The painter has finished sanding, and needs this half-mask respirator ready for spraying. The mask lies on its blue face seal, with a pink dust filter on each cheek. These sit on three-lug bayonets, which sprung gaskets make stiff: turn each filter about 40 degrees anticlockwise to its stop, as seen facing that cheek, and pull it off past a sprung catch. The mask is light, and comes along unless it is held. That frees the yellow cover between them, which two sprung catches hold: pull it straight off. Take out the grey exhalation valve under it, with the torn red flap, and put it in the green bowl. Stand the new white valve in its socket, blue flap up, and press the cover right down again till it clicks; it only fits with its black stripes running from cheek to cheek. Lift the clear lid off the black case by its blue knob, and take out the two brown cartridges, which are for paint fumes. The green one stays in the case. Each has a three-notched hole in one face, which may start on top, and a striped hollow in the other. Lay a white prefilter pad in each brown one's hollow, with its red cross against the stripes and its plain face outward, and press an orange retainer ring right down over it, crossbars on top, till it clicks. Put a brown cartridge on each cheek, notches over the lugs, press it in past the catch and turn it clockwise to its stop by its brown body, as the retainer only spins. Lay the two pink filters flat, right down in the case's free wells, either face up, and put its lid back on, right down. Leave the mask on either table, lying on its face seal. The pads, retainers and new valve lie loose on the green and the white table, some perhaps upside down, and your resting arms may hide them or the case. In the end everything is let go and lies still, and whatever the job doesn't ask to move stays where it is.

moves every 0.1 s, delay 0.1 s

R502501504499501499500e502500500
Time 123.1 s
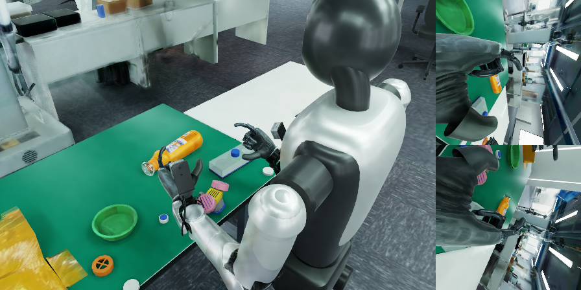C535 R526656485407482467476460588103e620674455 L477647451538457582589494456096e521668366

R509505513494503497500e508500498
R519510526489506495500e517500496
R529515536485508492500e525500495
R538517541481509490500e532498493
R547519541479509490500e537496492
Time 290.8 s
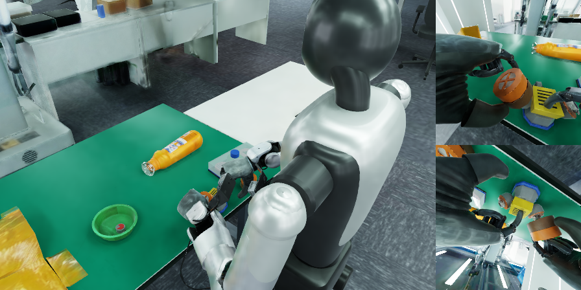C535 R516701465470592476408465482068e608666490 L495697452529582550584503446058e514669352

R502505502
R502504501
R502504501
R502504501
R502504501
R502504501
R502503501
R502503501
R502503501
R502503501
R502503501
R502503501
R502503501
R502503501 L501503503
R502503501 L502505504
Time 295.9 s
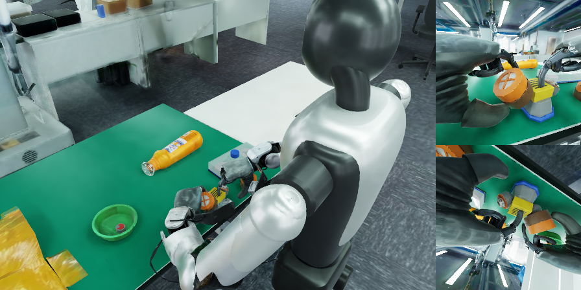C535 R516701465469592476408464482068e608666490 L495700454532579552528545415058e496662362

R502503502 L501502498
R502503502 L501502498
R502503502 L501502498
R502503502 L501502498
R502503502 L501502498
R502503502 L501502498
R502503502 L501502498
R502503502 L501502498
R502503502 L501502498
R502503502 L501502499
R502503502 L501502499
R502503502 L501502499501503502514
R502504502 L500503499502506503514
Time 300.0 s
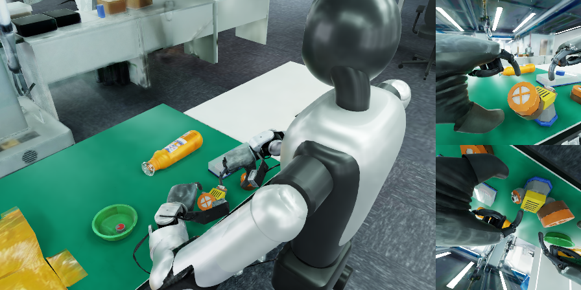C535 R521694474479596483403477493068e612663496 L491692449531580551520547414073e483654355

R537510554511520481500e526495513
R536506546511516484500e522495511
R526503529507510490500e515496507
R511502511503504496500e507498503
R503501502
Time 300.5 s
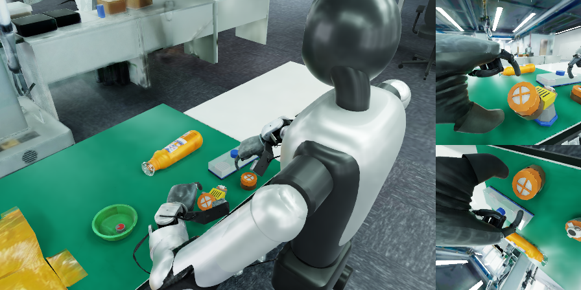C535 R534696493499600500401499516068e621662501 L491692449531580551520547414073e483654355

hold
hold
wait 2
R501507499500499500518
R500513499500499500518
R501516500500500499510
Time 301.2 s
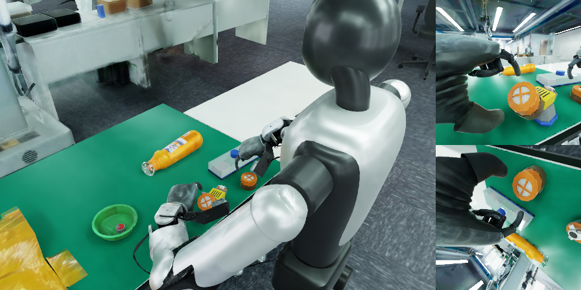C535 R534699493499600500401499515079e621662501 L491692449531580551520547414073e483654355

R501515499
R500515498
R500511498
R500511498
R499513498
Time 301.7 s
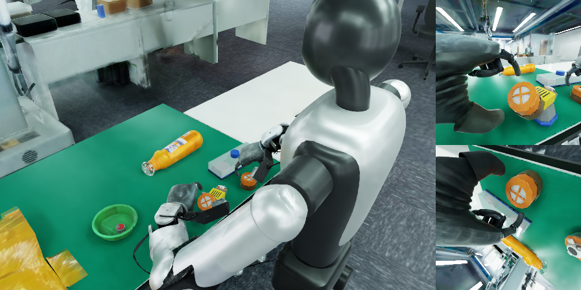C535 R535704493500600500401500516080e621662500 L491692449531580551520547414073e483654355

R500510498
R500508498
R500509498
R500511498
R499511498
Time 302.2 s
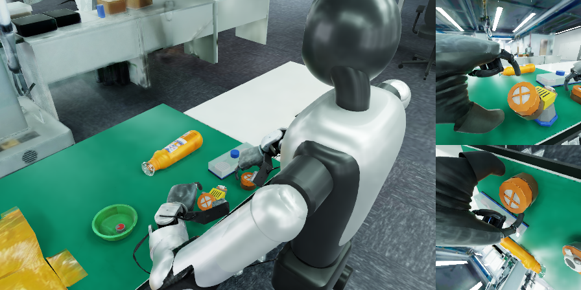C535 R535710493500600500401500516080e621663499 L491692449531580551520547414073e483654355

R499507498499500500470
R500502498499500500470
R500500499500500500489
hold
R500495499
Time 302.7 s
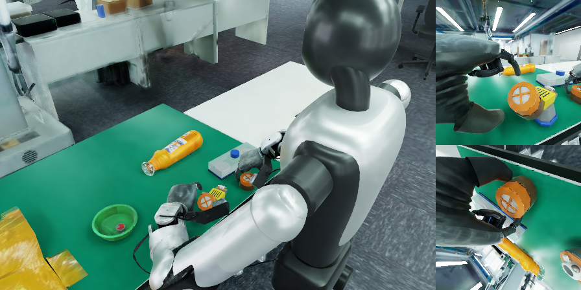C535 R535711493500600500401500516058e621663498 L491692449531580551520547414073e483654355

R500489499
R499485500
R499484502
R499484502
R499484502
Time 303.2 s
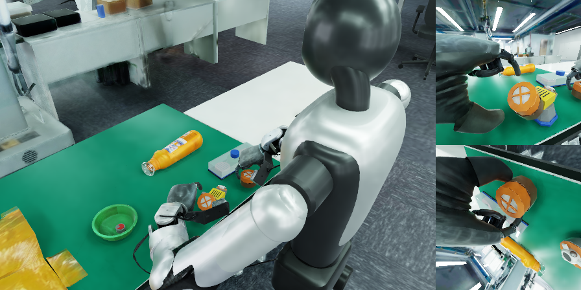C535 R535705492501600500401501515058e621663499 L491692449531580551520547414073e483654355

R499484501
R498486502
R498487502
R499485502
R499484501
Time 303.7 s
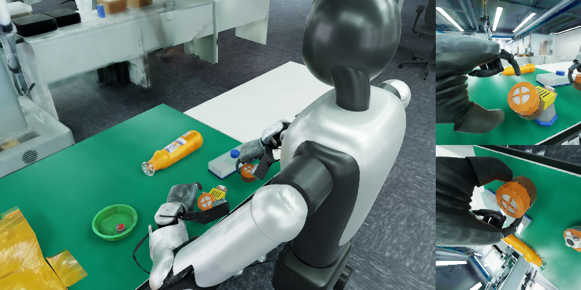C535 R535699492501600500401501515058e621662500 L491692449531580551520547414073e483654355

R499484502
R499484502
R499483502
R498483501
R498487501
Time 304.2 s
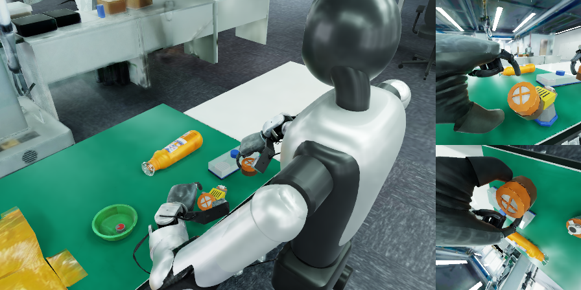C535 R535691493501600500401501516058e621661501 L491692449531580551520547414073e483654355

R498493501
R499497500
R499498500
R499498500
R499498500
R499498500
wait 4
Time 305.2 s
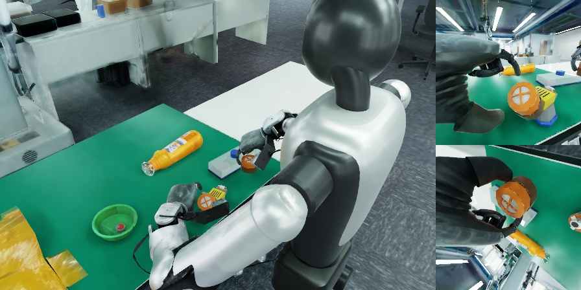C535 R535689493500600500401500516058e620661502 L491692449531580551520547414073e483654355

hold
L501498501e500500500
L504493502497501500500e500500499
L507488503494502500500e501501499
L507484503493502501500e501501499
L506484503493502502500e501501500
L503485501494501503500e501501500
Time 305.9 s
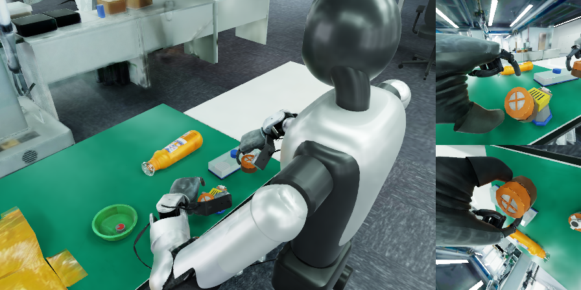C535 R535689493500600500401500516058e620661502 L493686450531586541517538409073e483654355

L502490501497500502500e501501500
L502496500e501500500
hold
hold
hold
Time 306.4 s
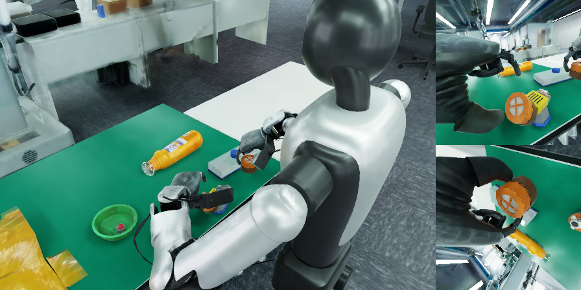C535 R535689493500600500401500516058e620661502 L494684450530587539516536408073e483654356

hold
L502501502497501499500e499498504
L509502509492502499500e496495514
L518502516487504499500e493489526
L523501518482506501500e491484535
L522502515479507504500e490479540
L519502510478508508500e491475540
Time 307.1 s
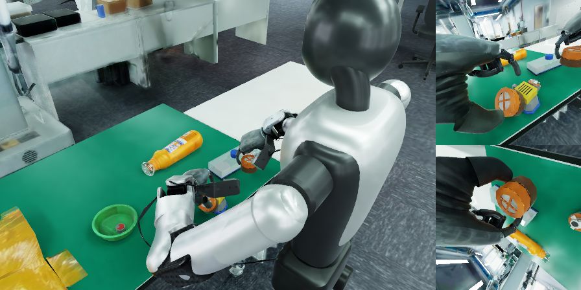C535 R535689493500600500401500516058e620661502 L502687455531594510509507401073e480649366

L512501504479507510500e493475536
L506499502484506510500e496478529
L502499501490504508500e498485519
L501498502496501503500e499493508
L501498501
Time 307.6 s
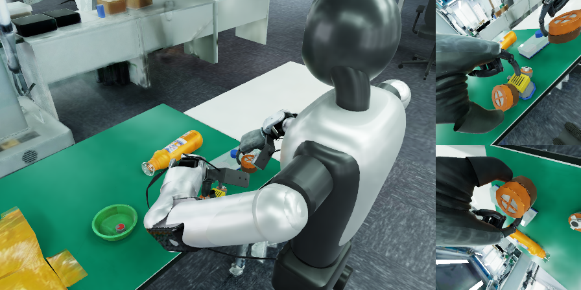C535 R535689493500600500401500516058e620661502 L506688455518597483502482402073e478640379

hold
hold
hold
R498501498498499501500e499500500
R492504492494497502500e496499501
R485507485489495504500e491498501
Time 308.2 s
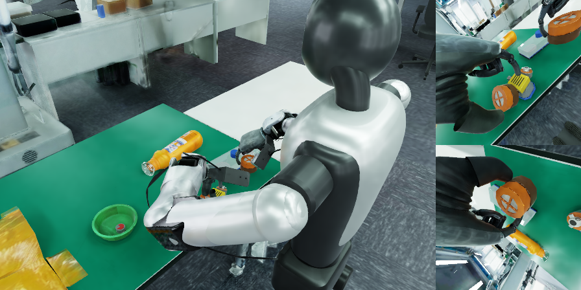C535 R533690491498600496401499514058e619660502 L506688455518597483502482402073e478640379

R480508480485493506500e488498501
R478508478483492507500e485497502
R477507481483492509500e483496502
R477506486484493511500e483495502
R479505492486495512500e482494502
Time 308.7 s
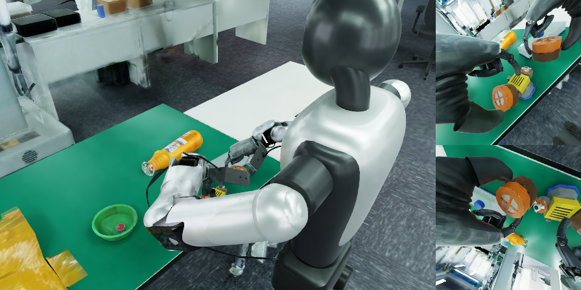C535 R522693481484592465401484503058e612659503 L506688455518597483502482402073e478640379

R482504498489496512500e483494502
R486503503493497511500e484494501
R490502505496498510500e487495501
R493501506497498508500e490496501
R496502504499499504500e493497500
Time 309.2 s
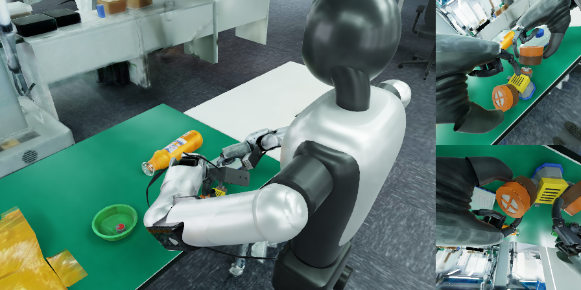C535 R515693482469582452406465501058e606657503 L506688455518597483502482402073e478640379

R498501502e497499500
hold
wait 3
R499503499 L500504500500500500492
R498505497 L501508500500500501492
R498505496 L501509500
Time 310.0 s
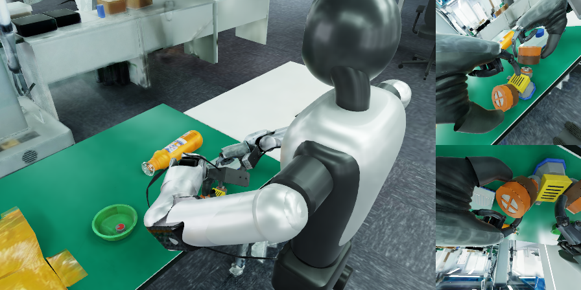C535 R514694482468581452407464501058e604656503 L506689455517597483503482402069e478640379

R499505497500499500500 L501508500e509511499
R499505497 L501508500e510512498
R498504497 L504508499
R498503497500499501500 L502506499
R499503498 L500505500
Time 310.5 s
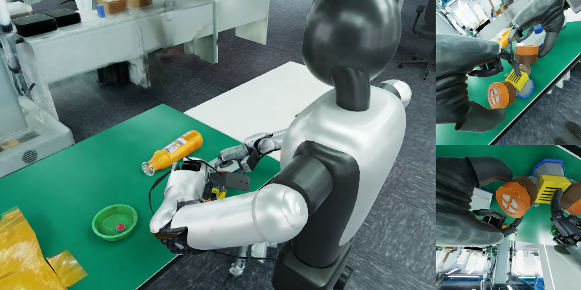C535 R513696481468581451407463500058e602656502 L506692455517597483503482402069e481644379

R499502498e497496504 L500504500
Re497495505 L501504499e506507499
R501501502 L501505499e507508499
R501501503 L502506499
R501501502 L501506500
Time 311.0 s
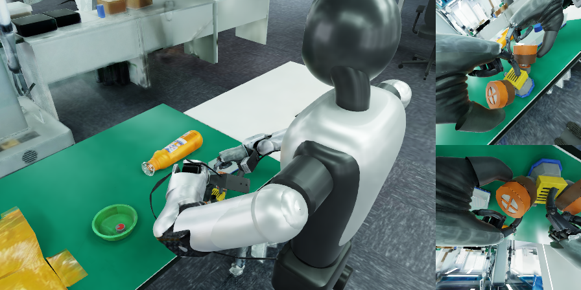C535 R512696480468581451407463499058e601655502 L506695455517597483503482402069e483645379

R501501502 L500504500
L500504499
L500504498
L500505497
L499506497
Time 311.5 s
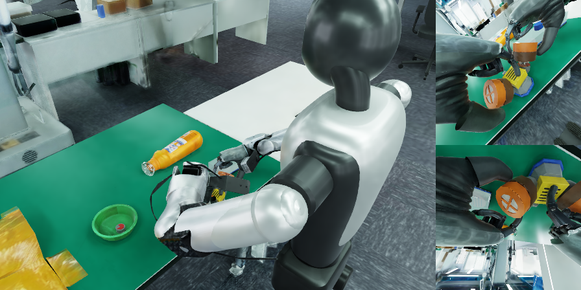C535 R513697481468581451407463500058e601655502 L506696455517597484503483402069e483646379

L499505497
L499505497
L499505497
L499505497
L499504497
L499504497
L499505497
L499505497
L499504497
L499504497
L499505497
L499505497
L499504497
L499504497
R499502499 L499505497
R499503498 L499505497
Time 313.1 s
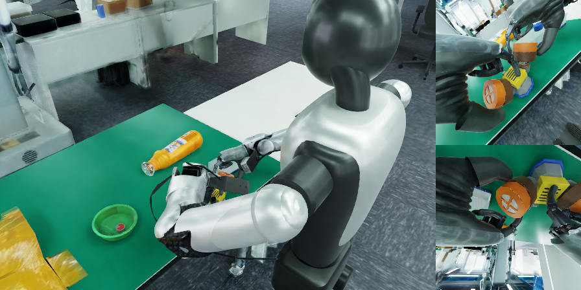C535 R513697481468581452407463500058e601655502 L506696455518597484502484401069e483646379

R498503495 L499504497
R498504494 L499504497
R499504494499500499500 L499505497
R499504495 L499505497
R499505494 L499504497
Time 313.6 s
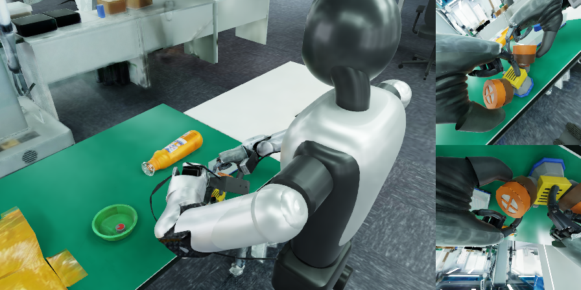C535 R512698481467581451407463501058e600656501 L506696455518597484502484401069e483646379

R500506493 L499504497
R501507492 L499504497
R501507490 L500504497
R502507490 L500504497
R502507490 L499505497
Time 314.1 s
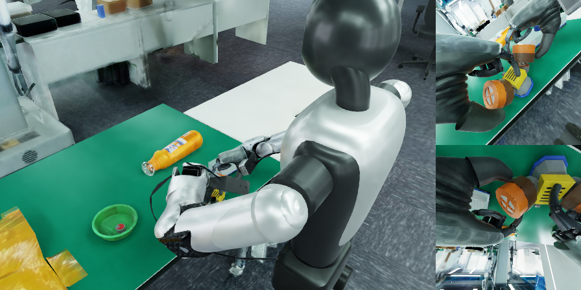C535 R511699480466581452407463502058e599656500 L506696455517597484502484401069e483646379

R502505491 L499505497
R502505493 L500504497
R503505493 L500504497
R503505494 L500504497
R503505494 L499505497
R503505494 L499505497
R503505494 L500504497
R503505494 L500504497
R503505494 L500504497
R503505494 L499505497
R503505494 L499505497
R503505494 L500504497
R503505493501498499500 L500504497
R503505493503498499500 L500504497
R503505493504498499500 L499505497
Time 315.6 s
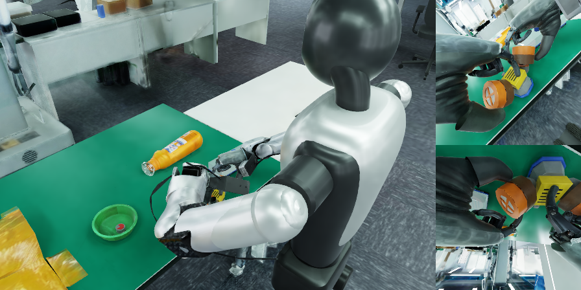C535 R511700479467582453407462500058e599656500 L506696455518597484502484401069e483646379

R502504495504499500500 L499505497
R502504495504499500500 L500504497
R502504495503499500500 L500504497
R502504496503499500500 L499504497
R502504496504499500500 L499505497
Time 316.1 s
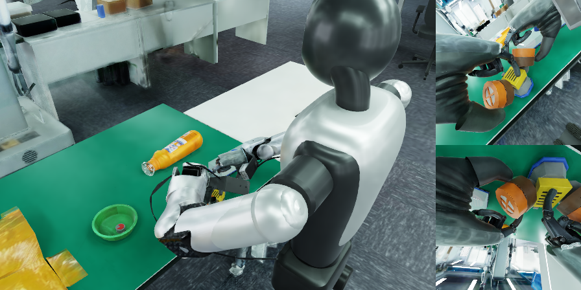C535 R511700479465584458408461497058e599656501 L506696455518597484502484401069e483646379

R502504496504499500500 L500505497
R502504496504499500500 L500504497
R502504496504499500500 L499504497
R502504497504499499500 L499505497
R502504497504499499500 L500505497
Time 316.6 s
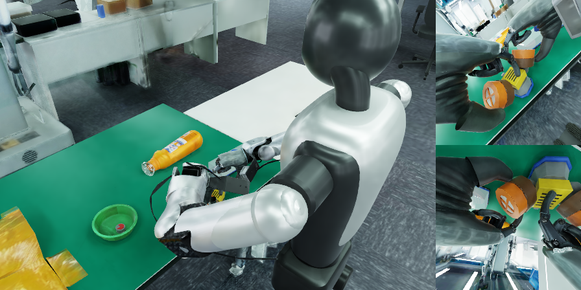C535 R511700478464586464409460494058e600656501 L506696455518597484502484401068e483646379

R502504497504499500500 L500504497
R502504497 L499504497
R502504497 L499505497
R502504497 L499505497
R503504497 L500504497
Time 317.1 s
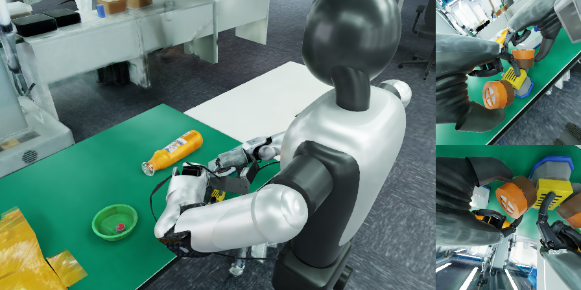C535 R511700478463587467409459493058e600656501 L506696455518597484502484401068e483646379

R503504497 L500504497
R502504497 L499504497
R502504497 L499505497
R502504498 L499505497
R502504498 L499504497
R502504498 L500504497
R502504498 L500504497
R502504498 L499505497
R502504498 L499504497
R502503497498504495500 L499504497
R502503496497510492500 L499504497
R502502496496512491500 L500504497
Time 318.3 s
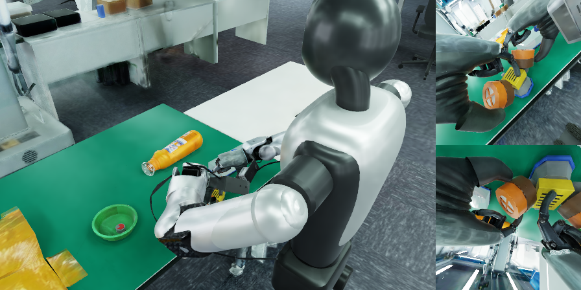C535 R510700478466588468407464500058e601656501 L506696455518597484502484401068e483646379

R502502495496512491500 L500504497
R502502495496512491500 L499504497
R502502495496511491500 L499504497
R502502495496511491500 L500504497
R501502495495512491500 L500504497
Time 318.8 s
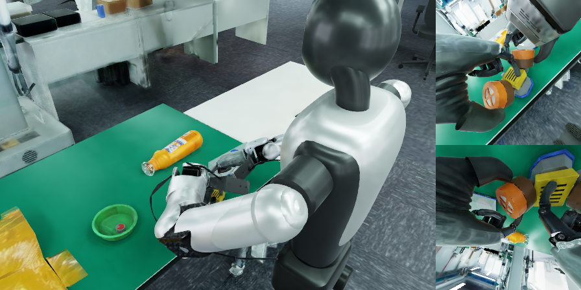C535 R510700478472591469405479524058e604658500 L506696455518597484502484401068e483646379

R501502495495512491500 L499504497
R501501495496512491500 L499504497
R501501495496511491500 L499504497
R501501495495511492500 L499504497
R500502495495512492500 L499504497
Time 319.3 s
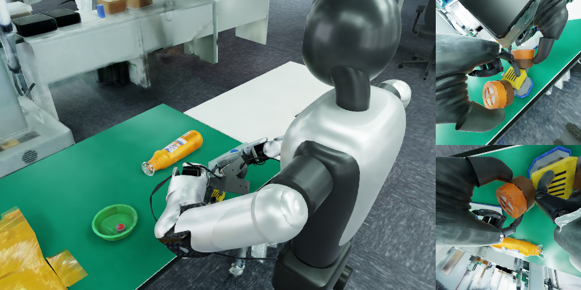C535 R510699478478592468412495547058e604660497 L506696455518597484502484401068e483646379

R501502495497507495500 L499504497
R501502495e500505492 L499504497
R501502495e501504494 L500504497
R501502495 L500504497
R501502496 L500504497
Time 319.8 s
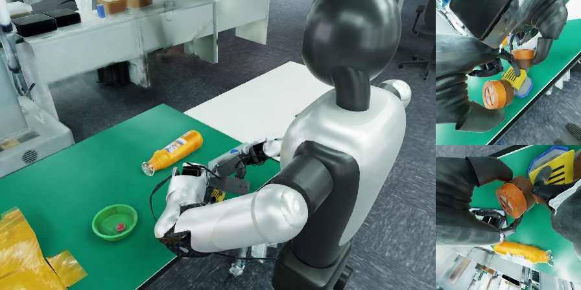C535 R509699477480593468415499552058e604662495 L506696455518597484502484401068e483646379

R501502496 L500504497
R501502496 L500504497
R501502496 L500504497
R501502496 L500504497
R501502496 L500504497
R501502496 L500504497
R501502496 L500504497
R501502496 L500504497
R501502496498502497513 L500504497
R501502495498502497513 L500504497
R501501496499500499506 L500504497
R501501496 L500504497
R501501496 L500504497
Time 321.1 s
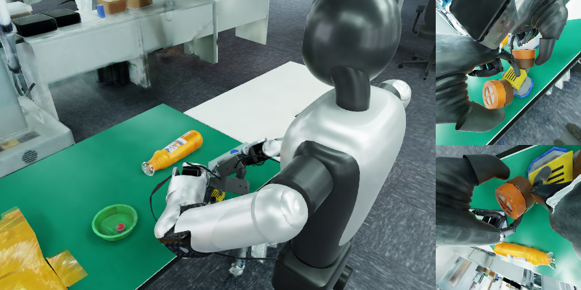C535 R510699477481593468416501554065e604662494 L506696455518597484502484401068e483646379

R501501497 L500504497
R501501497 L500504497
R501501496 L500504497
R501501496 L500504497
R501501497 L500504497
R501501497 L500504497
R501501497 L500504497
R501501497 L500504497
R501501497 L500504497
R501500497499500499517 L500504497
R501499498499500499517 L500504497
R501495501500499500508 L500504497
R501491505 L500504497
R502487509e505502500 L500504497
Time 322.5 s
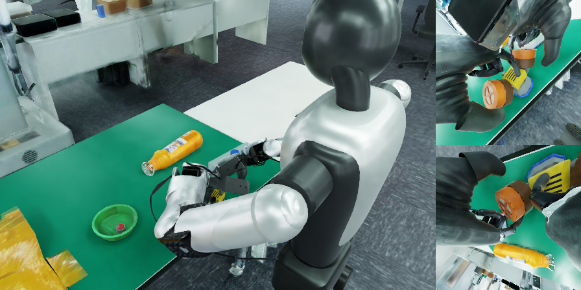C535 R511699476483593466415503553079e604662494 L506696455518597484502484401068e483646379

R502485512e506502500 L500504497
R502487511 L500504497
R503487511 L499504497
R502489511 L499504497
R501487512 L499499496
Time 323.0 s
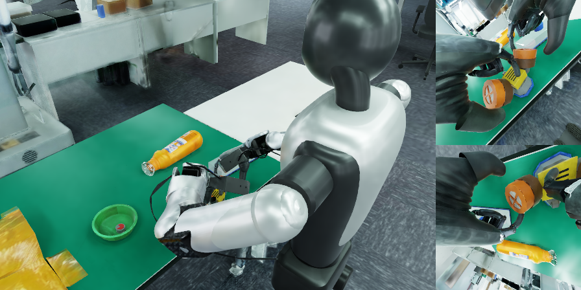C535 R513693479483593466415503552079e607663495 L506696455518597484502484401068e483646378

R502486512e504502499 L498493495
R502485513e504503498 L497489496
R503486509 L497485499
R503486510 L496484499
R503487512 L496485499
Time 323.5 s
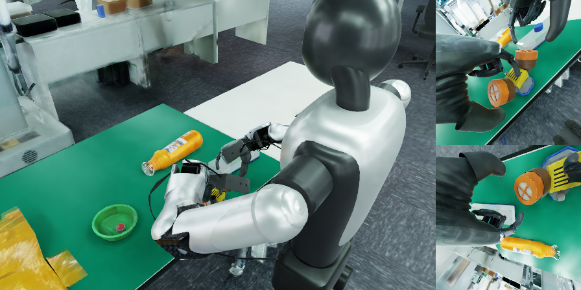C535 R514687483483592466415503552079e608663495 L506691453517597482502482402068e481645377

R501490510 L497490500
R499494507e500504493 L497491500
R499497505e499506489 L497491499
R499498501 L497491499
R499497502 L497492499
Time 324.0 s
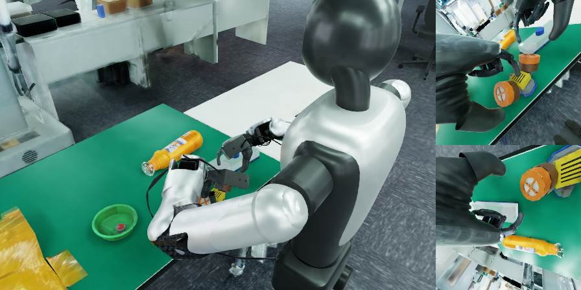C535 R515685485483593467415503553079e608664494 L505687452517597482502482402068e480644376

R499497503 L497492499
R499499503e499505490 L497493500
R500499502e498506487 L498493500
R500500497 L498493500
L497494500
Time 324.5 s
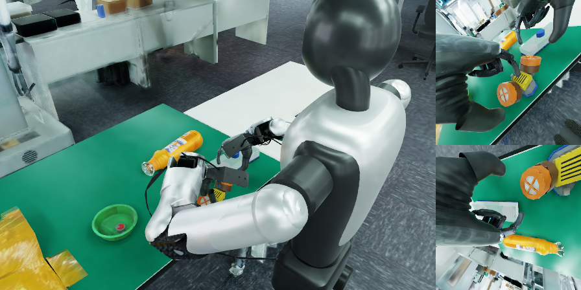C535 R515685486482593467415502553079e608665491 L504684451517597482502482402068e479643375

L497494500
Re497506485 L498493500
Re497507483 L498493500
R499500498 L498494499
L497494499
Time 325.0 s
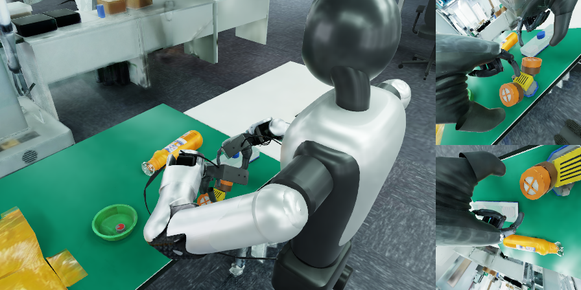C535 R515685485482592467415502553079e607666488 L504682451517597482502482402068e478643375

L497494500
Re496506483 L498494500
Re496506484 L499496500
R500500497 L498497501
L498498501
